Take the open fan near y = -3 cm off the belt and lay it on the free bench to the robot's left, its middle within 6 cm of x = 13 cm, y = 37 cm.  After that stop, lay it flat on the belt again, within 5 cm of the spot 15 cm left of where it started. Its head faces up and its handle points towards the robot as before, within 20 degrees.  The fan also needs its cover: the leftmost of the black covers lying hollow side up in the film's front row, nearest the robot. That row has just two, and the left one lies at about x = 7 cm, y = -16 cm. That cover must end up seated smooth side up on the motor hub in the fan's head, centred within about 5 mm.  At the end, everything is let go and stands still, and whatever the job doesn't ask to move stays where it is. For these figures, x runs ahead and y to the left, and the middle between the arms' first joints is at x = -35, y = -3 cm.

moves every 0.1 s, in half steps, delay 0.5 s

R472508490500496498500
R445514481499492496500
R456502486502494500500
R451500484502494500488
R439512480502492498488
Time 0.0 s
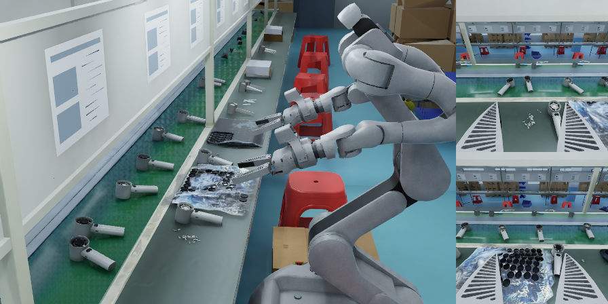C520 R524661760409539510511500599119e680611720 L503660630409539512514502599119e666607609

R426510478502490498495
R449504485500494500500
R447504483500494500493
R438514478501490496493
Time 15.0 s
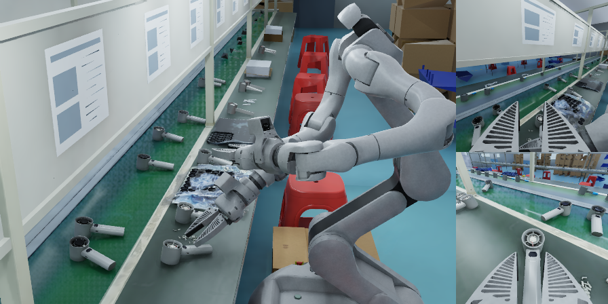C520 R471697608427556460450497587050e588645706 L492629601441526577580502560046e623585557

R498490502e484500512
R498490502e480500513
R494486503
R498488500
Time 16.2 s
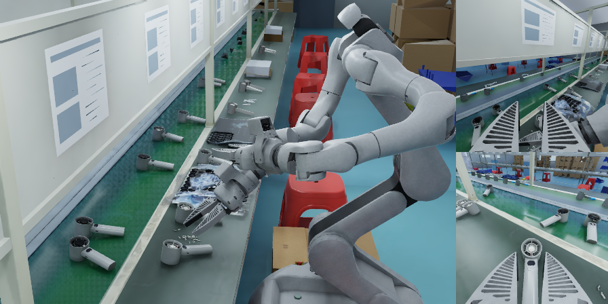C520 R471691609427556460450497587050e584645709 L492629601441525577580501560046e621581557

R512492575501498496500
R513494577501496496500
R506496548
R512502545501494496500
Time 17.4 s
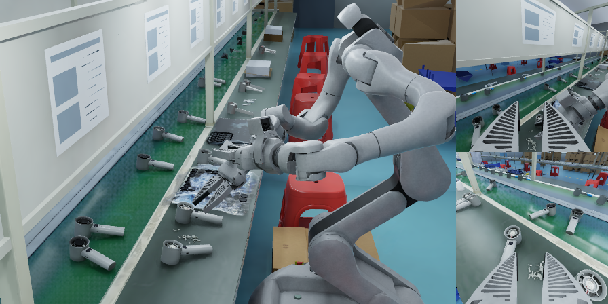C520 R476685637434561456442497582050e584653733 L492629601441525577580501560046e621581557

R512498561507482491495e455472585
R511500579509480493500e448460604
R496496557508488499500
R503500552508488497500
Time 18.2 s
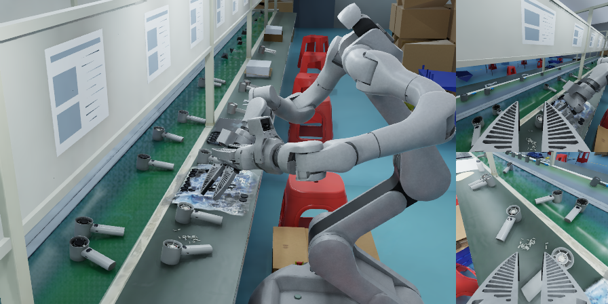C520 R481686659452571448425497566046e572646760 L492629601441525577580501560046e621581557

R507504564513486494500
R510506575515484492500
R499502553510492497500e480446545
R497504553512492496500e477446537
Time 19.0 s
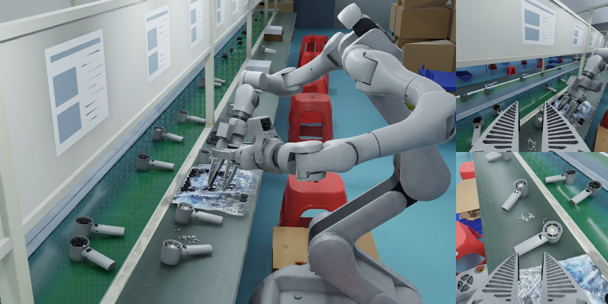C520 R489690681473583451412499547046e562627782 L492629601441525577580501560046e621581557

R501510566522492495500e472444514
R493502566522492497500
R501510568524490495500
R498510559522490495500
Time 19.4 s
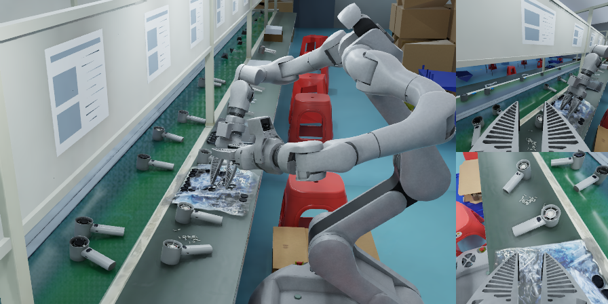C520 R492694694482590461408498538046e558617787 L492629601441525577580501560046e621581557

R502510558522490495500
R502512560522490495500
R501510554520492497500e478454499
R496502531512496498500e482460498
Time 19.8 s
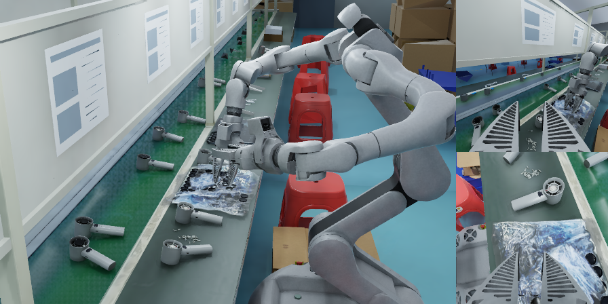C520 R494697706488596474405497532046e554609789 L492629601441525577580501560046e621581557

R489494520508496501500
R497502525510494499500
R502506526510494499500
R499502520508496499500
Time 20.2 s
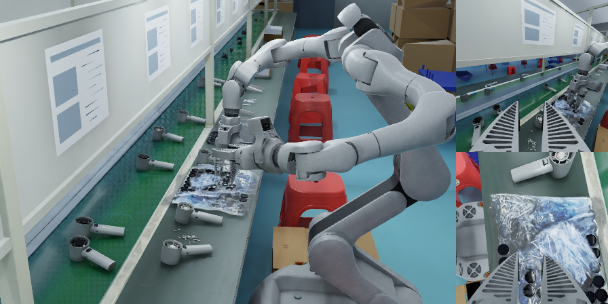C520 R497702719495599489403498526046e550602788 L492629601441525577580501560046e621581557

R500504518506498497500e487470496
R500504514506498499500e488468498
R487494506
R495498507502498500500
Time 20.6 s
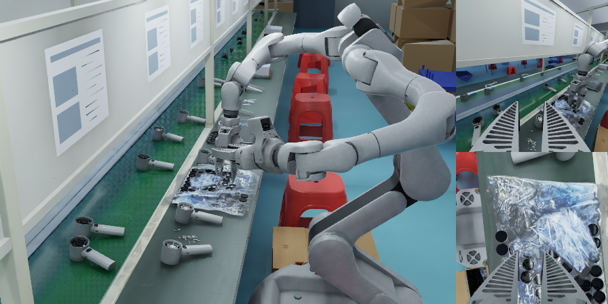C520 R496702724496600495403497522046e547597788 L492629601441525577580501560046e621581557

R501502510504498497500
R499502508
R499502506502498500500e491474495
R501502504e492476497
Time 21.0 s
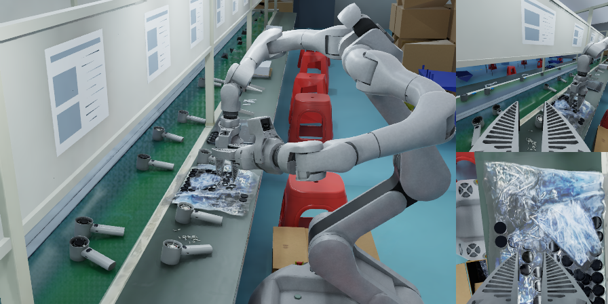C520 R497703727497600499402497521046e545593787 L492629601441525577580501560046e621581557

R485492496
R495496497
hold
hold
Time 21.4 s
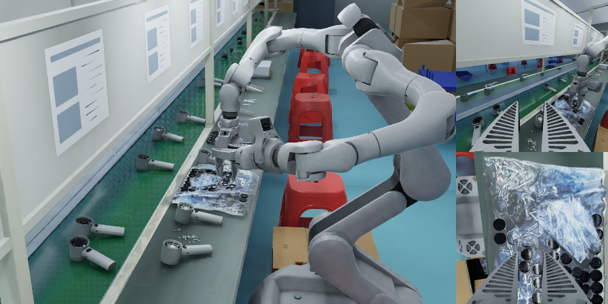C520 R498705729499600502402499520046e545591786 L492629601441525577580501560046e621581557

hold
hold
hold
hold
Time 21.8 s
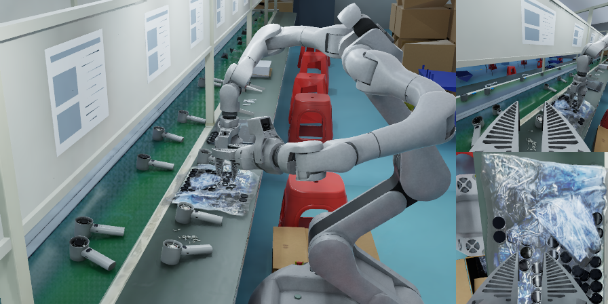C520 R497704729498600501402498519044e544590786 L492629601441525577580501560046e621581557

R508522501500496500495
R517544504502492500495
R515548504502492500500
R510542501
R502530502
R502522502e495498497
R500516502e495492495
R494506499
R496502501500500502495
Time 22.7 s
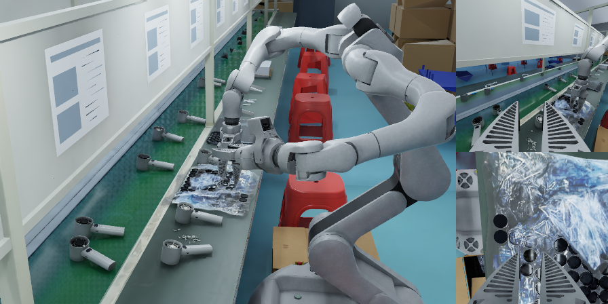C520 R499711729498600501401498516041e544591786 L492629601441525577580502560046e621581557

R496502503500500500495
R500502502500500500494
R500502502500500500494
R500502502500500500494
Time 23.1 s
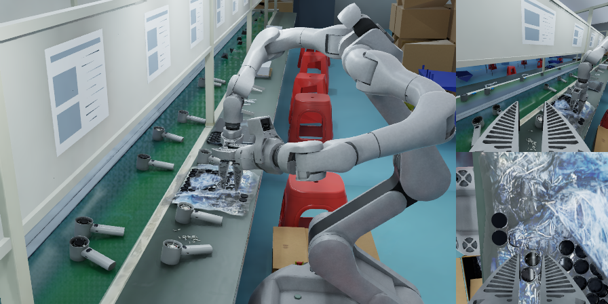C520 R500715729498600502401498516039e544592786 L492629601441525577580502560046e621581557

R500500502500500500494
R500500502500500500494
R500502500500500500494
R500500500500500500495
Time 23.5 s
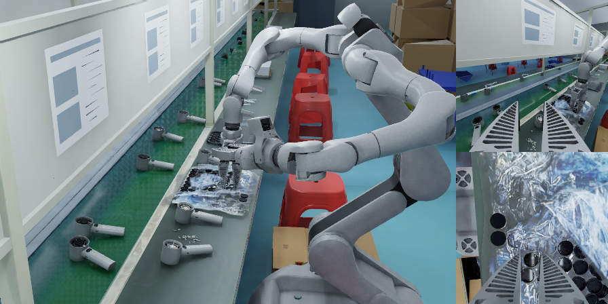C520 R500715729498600501401498516030e544592786 L492629601441525577580502560046e621581557

R500500500500500500507
R500480500
R500460500
R498438500
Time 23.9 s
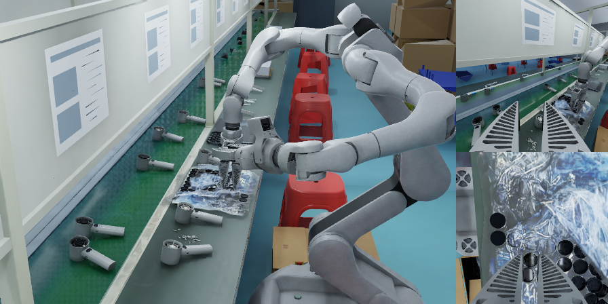C520 R500715729498600501401498516028e544592786 L492629601441525577580502560046e621581557

R496424499
R496450499
R496480499e496480499
R502494498e495488497
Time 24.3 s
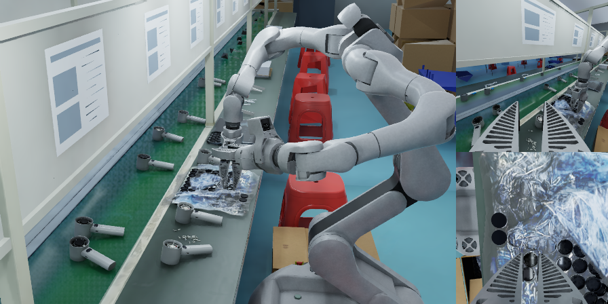C520 R500712730498600502401498515028e544590786 L492629601441525577580502560046e621581557

R496496499
R498498498
hold
hold
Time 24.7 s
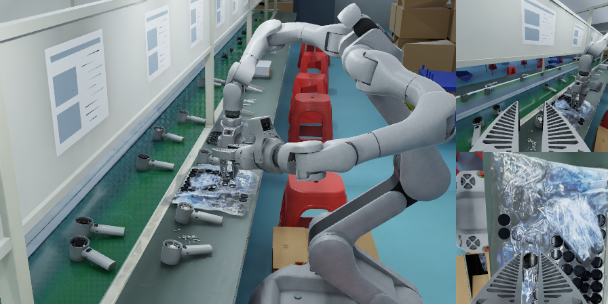C520 R500703730498600502401498516028e544585788 L492629601441525577580502560046e621581557

hold
hold
R498490486492496503500 L501504510503502494500
R498482474482494504500 L503510520504504487500
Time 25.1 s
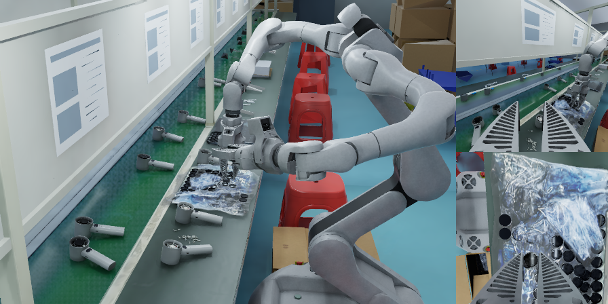C520 R500703730498600501401498516028e544584788 L492629601441525577580502560046e621581557

R499474466473492506500 L505520534507506481500
R500468458467492509500 L508522543509508479500
R500464454463492509500 L509526549509508477500
R502466455463492507500 L509528551511508474500
R500466456465492507500 L507526552510508472500
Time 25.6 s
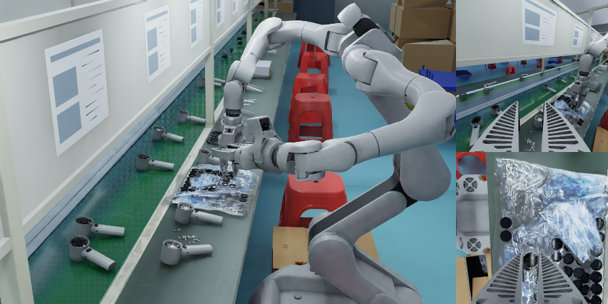C520 R500701727496600495401497514028e548583791 L492630602443526578580498560046e620580556

R502466455465490509500 L507528550510508472500
R506468455465490509500 L507528550509510475500
R510472454465492507500 L506530548509508475500
R508474456465492507500 L508528547511508474500
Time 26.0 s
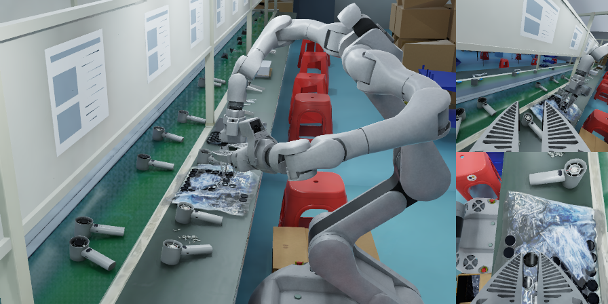C520 R499694717492595470401494509028e559583801 L493634611451529582581481555046e614578555

R508474458464490505500 L508528545510508472500
R508474456464490505500 L508528547510508472500
R506472455465490509500e520542499 L509528549511510474500
R506472455465490509500e514544496 L508528547509510475500
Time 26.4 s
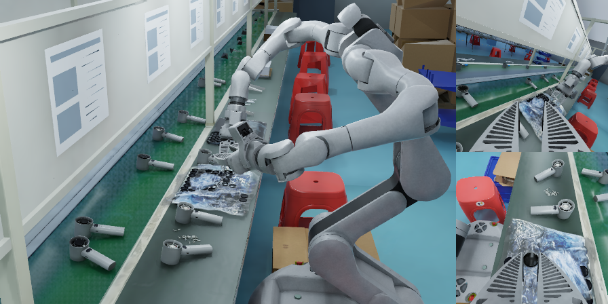C520 R499685707488583446401488504028e570587807 L494639621461531587579463548046e606576555

R514480458464490505500 L508524547509508475500
R512476454465488507500 L509526549511508474500
R509472450465488507500 L508528547511510474500
R511472450465490507500 L508526547509510475500
